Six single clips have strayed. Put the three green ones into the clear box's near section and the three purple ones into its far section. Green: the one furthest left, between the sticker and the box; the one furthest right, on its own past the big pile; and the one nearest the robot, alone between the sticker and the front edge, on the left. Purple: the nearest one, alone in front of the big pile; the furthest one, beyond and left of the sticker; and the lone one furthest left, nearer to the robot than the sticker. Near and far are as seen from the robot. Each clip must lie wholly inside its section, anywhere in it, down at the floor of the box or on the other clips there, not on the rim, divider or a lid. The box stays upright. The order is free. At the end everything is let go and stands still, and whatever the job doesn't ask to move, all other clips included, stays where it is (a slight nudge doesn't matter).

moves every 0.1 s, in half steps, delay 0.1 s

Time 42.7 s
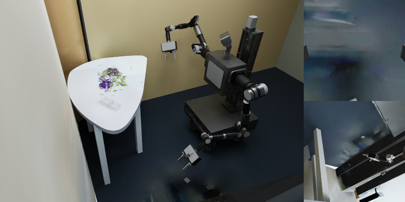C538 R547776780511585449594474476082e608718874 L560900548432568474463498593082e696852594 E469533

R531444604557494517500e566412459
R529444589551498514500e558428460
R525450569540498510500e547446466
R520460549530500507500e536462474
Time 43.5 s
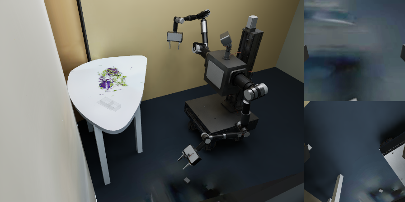C538 R556761805501600499597499474082e624696862 L560900548432568474463498593082e696852594 E469533

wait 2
B505502501
B510503501
B515503501
B518503502
B519503501
B520503502
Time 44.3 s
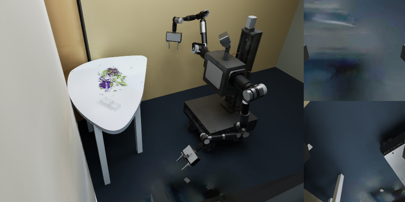C538 R553761804501600499597499474082e621696861 L557900546432568474463498593082e693852592 E469533

B519503502
B519503502
B519503502
B519504502
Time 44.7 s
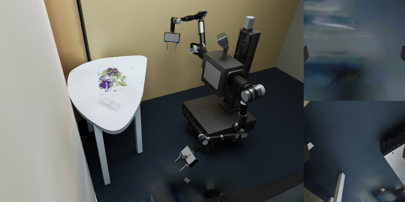C538 R548761801501600499597499475082e616696859 L553900544432568474463498593082e689852590 E469533

B520504502
B520504502
B520503502
B519503502
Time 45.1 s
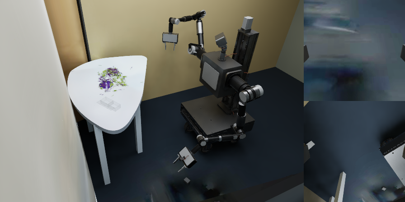C538 R544761799501600499597499475082e611696856 L549900541432568473462498593082e685852588 E469533

B519503502
B519503502
B519503502
B519503502
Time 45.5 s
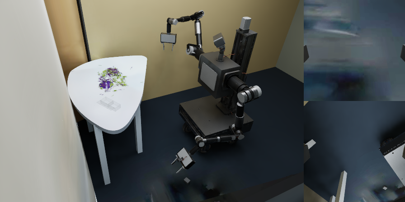C538 R539761796501600499597499475082e606696854 L545900538432568473462498592082e681852586 E469533

B519503502
B519503502
B519503502
B519504502
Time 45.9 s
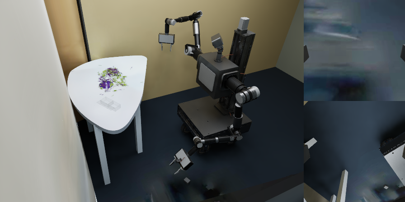C538 R534761793501600499597499476082e602696851 L542900536432568473462498592082e677852584 E469533

B520504502
B520504502
B520503502
B520503502
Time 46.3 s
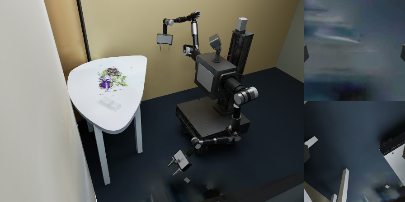C538 R530761791501600499597499476082e597696849 L538900533432568473461498592082e673852582 E469533

B519503501
B519503502
B519503502
B519503502
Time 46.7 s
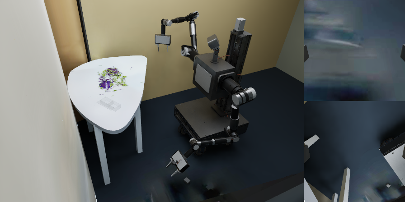C538 R525761788501600499597499476082e592696846 L534900530432568473461498592082e669852579 E469533

B519503502
B519503502
B519503502
B519504502
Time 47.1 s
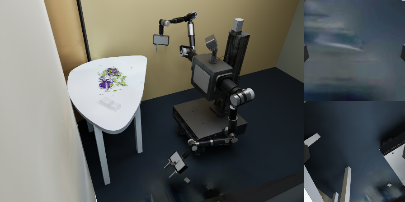C538 R521761785501600499597499476082e587696844 L530900528432568472461498592082e665852577 E469533

B519504502
B519504502
B520503502
B520503502
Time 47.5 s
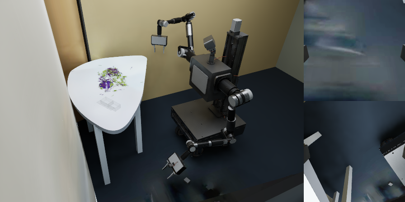C538 R516761783501600499597499477082e582696842 L527900525432568472460498592082e662852575 E469533

B520503502
B520503502
B519503502
B519503502
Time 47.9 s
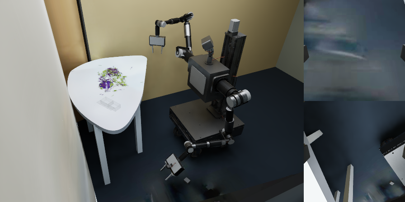C538 R511761780501600499597499477082e578696839 L523900522432568472460498592082e658852573 E469533

B519503502
B519503502
B519503502
B519503502
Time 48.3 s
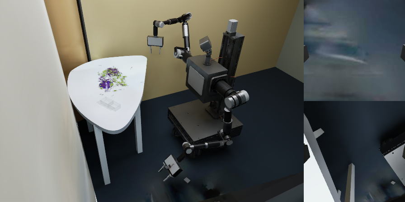C538 R507761777501600499597499477082e573696837 L519900520433568472460498592082e654852571 E469533

B519504502
B519504502
B520504502
B520503501
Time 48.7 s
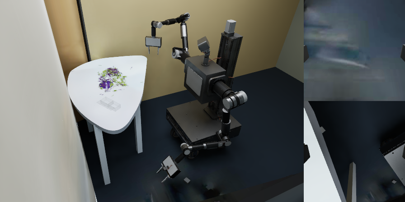C538 R502761775501600499597499478082e568696834 L515900517433568472460498591082e650852568 E469533

B520503501
B519503502
B519503502
B519503502
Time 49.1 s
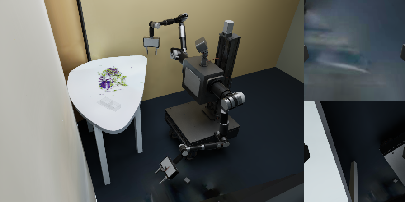C538 R498761772501600499598499478082e563696832 L511900514433568471459498591082e646852566 E469533

B519503502
B519503502
B519503502
B519503502
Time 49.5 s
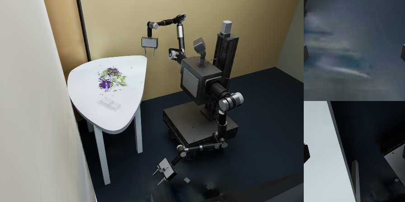C538 R493761769501600499598499478082e559696829 L508900512433568471459498591082e642852564 E469533

B520503502
B520504502
B520504502
B520504502
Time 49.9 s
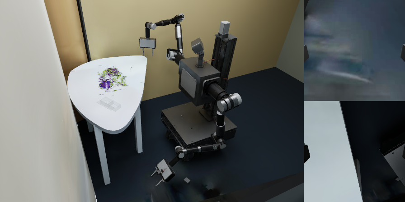C538 R489761766501600499598499479082e554696826 L504900509433568471459498591082e638852561 E469533

B519503502
B519503502
B519503502
B519503502
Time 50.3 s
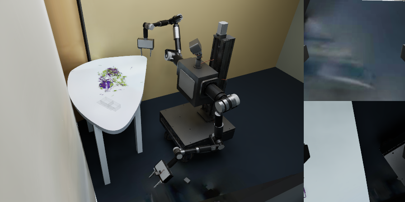C538 R484761763501600499598499479082e549696824 L500900506433568471458498591082e634852559 E469533

B519503502
B519503502
B519503502
B519503502
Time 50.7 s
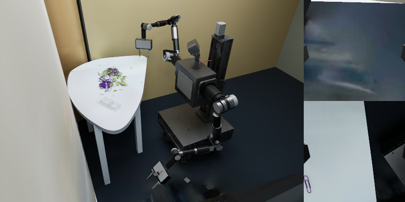C538 R480761761501600499598499479082e544696821 L497900504433568470458498591082e630852557 E469533

B520503502
B520503502
B520503502
B519504502
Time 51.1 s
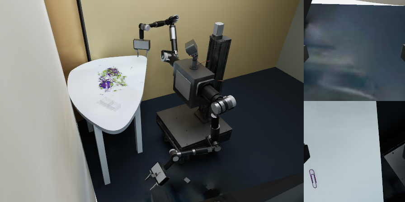C538 R475761758501600499598499480082e540696819 L493900501433568470458498591082e626852554 E469533

B519504502
B519504502
B519503502
B519503502
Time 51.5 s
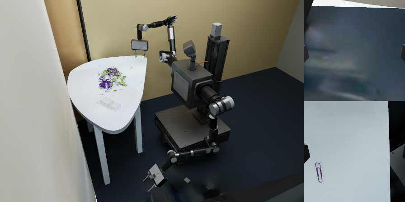C538 R471761755501600499598499480082e535696816 L489900498433568470457498590082e623852552 E469533

B519503502
B520503502
B520503501
B520503502
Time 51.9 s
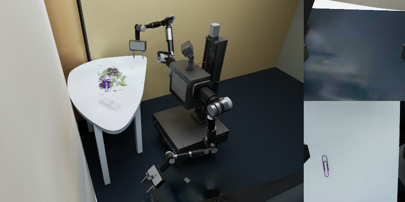C538 R466761752501600499598499480082e530696813 L486900495433568470457498590082e619852550 E469533

B520503502
B519503502
B519503502
B519503502
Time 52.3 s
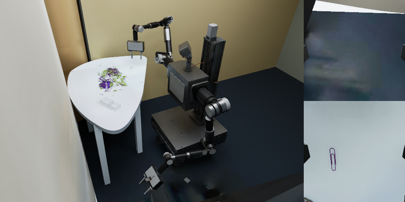C538 R461761749501600499598499480082e525696811 L482900492434568470457498590082e615852547 E469533

B519503502
B519503502
B519503502
B519504502
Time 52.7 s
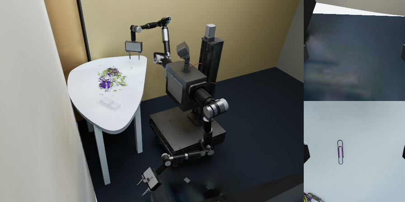C538 R457761747501600499598499481082e521696808 L478900490434568469457498590082e611852545 E469533

B520504502
B515503501
B510502501
B505502500
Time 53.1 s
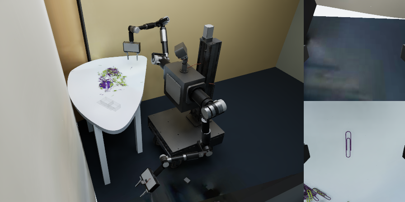C538 R453761744501600499598499481082e517696806 L475900487434568469456498590082e608852543 E469533

hold
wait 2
R491530493e479514508
R480584480e440540524
R484594473500500500500e434546524
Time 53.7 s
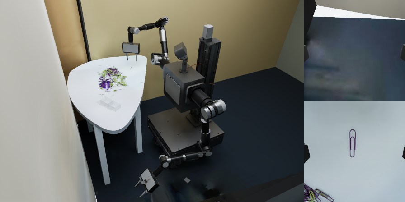C538 R451765743500600500598500480082e514697806 L474900487434568469456498590082e607852542 E469533

R497548484e467524511
R502510496
hold
hold
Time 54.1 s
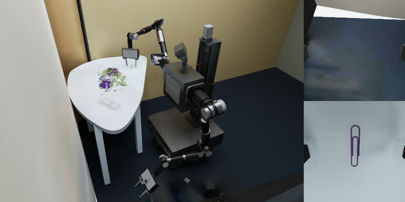C538 R450775740500600500598500480082e506702809 L474900487434568469456498590082e607852542 E469533

hold
R500504500500502500460
R500506498498502500460
R498508498498502498469
R498508498500504500480
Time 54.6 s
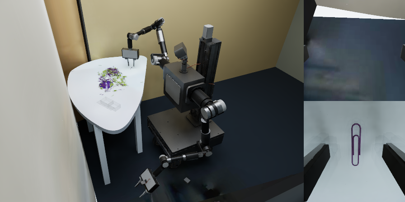C538 R449775740500600499598500479040e506702809 L474900487434568469456498590082e607852542 E469533

R500508496500504500493
R500510496
R498510498
R500506500
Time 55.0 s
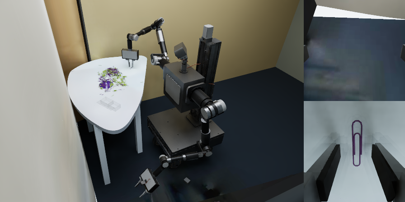C538 R449777739500600499597500478027e506702809 L474900487434568469456498590082e607852542 E469533

R500506500e506490495
R500506500e505490493
R500506500
R500506500
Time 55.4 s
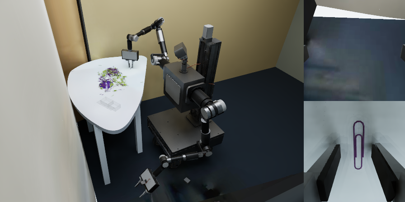C538 R449778739500600499597500477027e506701808 L474900487434568469456498590082e607852542 E469533

hold
R500504500
R500504500
R500504500
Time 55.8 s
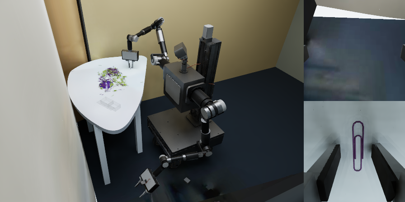C538 R449779739500600499597499477027e506701808 L474900487434568469456498590082e607852542 E469533

hold
R500504500
R500504500
R500504500e506490495
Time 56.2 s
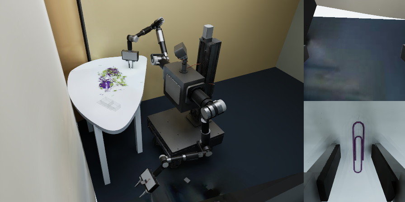C538 R449780739500600499597500478027e506701808 L474900487434568469456498590082e607852542 E469533

R500504500e505490493
R500500500
hold
R500500502
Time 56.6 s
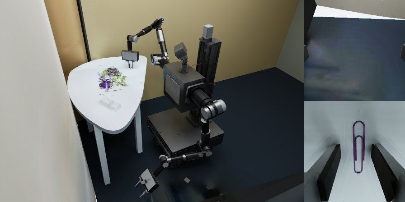C538 R449780739500600499597500477027e506700808 L474900487434568469456498590082e607852542 E469533

R500498502
hold
R502500500500500500481
R500500500500500500481
R500500500500500500495
hold
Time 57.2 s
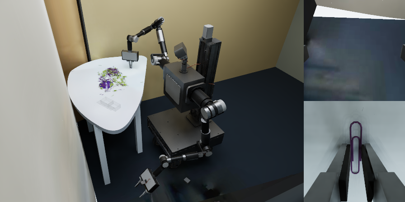C538 R449780739500600499597500477009e507700807 L474900487434568469456498590082e607852542 E469533

R500454500
R500408500
R498440498
R498486498
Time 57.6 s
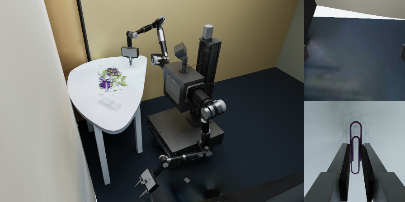C538 R449770739501600499597499477009e508698806 L474900487434568469456498590082e607852542 E469533

hold
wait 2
R494494499e498494496
R478476496502498504500e492478483
R455452490507494509500e485458463
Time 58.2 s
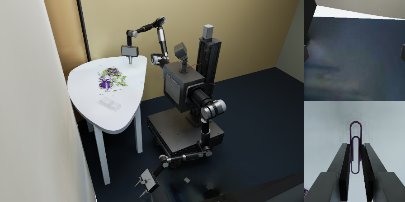C538 R448768739500600499597500478009e508695804 L474900487434568469456498590082e607852542 E469533

R438432478511488511500e473440444
R422418459513484513500e461428421
R410408436515478515500e449422400
R401404407519472514500e432420378
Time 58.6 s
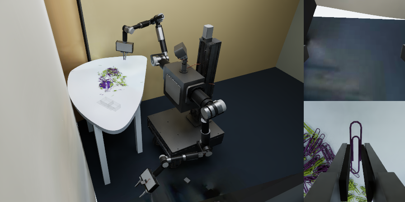C538 R433752732490599506599511488009e502683791 L474900487434568469456498590082e607852542 E469533

R400412373519468512500e417430357
R405430338517460508500e409446342
R412454307514454505500e400468329
R425482278512450501500e394492315
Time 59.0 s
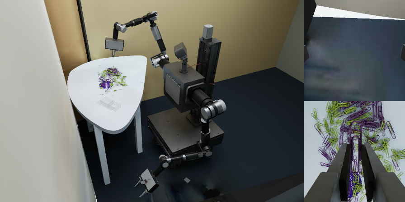C538 R412734703478597514597519517009e485671760 L474900487434568469456498590082e607852542 E469533

R448514260510450495500e396516311
R471546254505450489500e402542310
R496572259503450484500e415564319
R518590277500454480500e430580330
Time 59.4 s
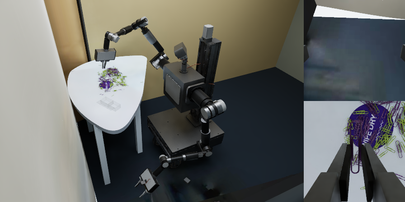C538 R402737653477597510584514553009e465675722 L474900487434568469456498590082e607852542 E469533

R532602302496460476500e446588350
R547600331494464476500e462588373
R551596359494470476500e474586392
R550582391496478480500e484576413
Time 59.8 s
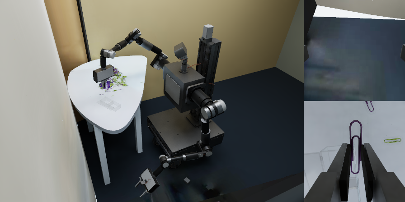C538 R409756613491600502566505575009e454691692 L474900486434568469456498590082e607852542 E469533

R541562422497484484500e492558436
R526538455497490490500e497534464
R509514485e501512488
R502504498
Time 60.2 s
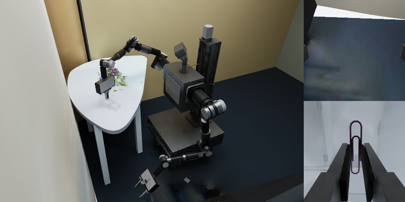C538 R415767599500600500558500581009e451702681 L475900486434568469456498590082e607852542 E469533

hold
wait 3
R494520503500502500500e492508503
R484556505500506500500e479518512
R485564509e477520512
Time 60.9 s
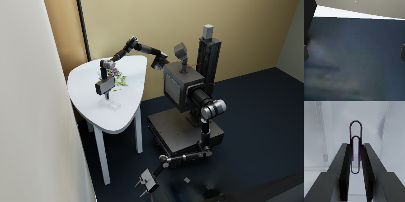C538 R415771599500600499559501581009e451703681 L475900486434568469456498590082e607852542 E469533

R493532509e489510507
R498506502
hold
hold
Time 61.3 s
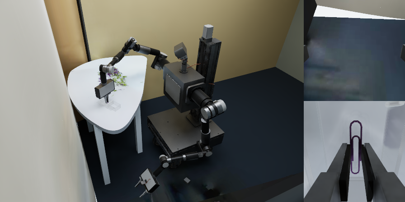C538 R413778600500600500560500580009e448705682 L475900486434568469456498590082e607852542 E469533

hold
R500500500500502500512
R500500500500502500512
hold
hold
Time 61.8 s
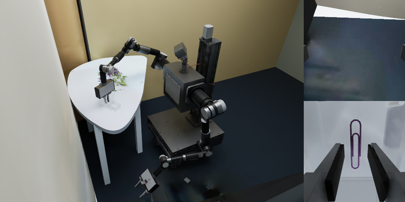C538 R413778600500600500561500580020e448705682 L475900486434568469456498590082e607852542 E469533

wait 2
R500454500
R500408500
R500438496
R502484498
